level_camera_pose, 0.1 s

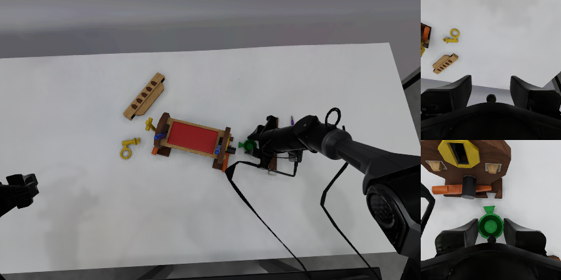R 116 744 228, -47 87 14, 22 -4 97, 38. L -351 489 77, -11 87 49, -97 2 -26, 53. Camera 774, 0 95 31, 100 0 0
R529686307453587514522496597038 L412622269489587549403502474053

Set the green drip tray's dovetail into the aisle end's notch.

R528686307450586512525500597024 L412623269489587548403502474053
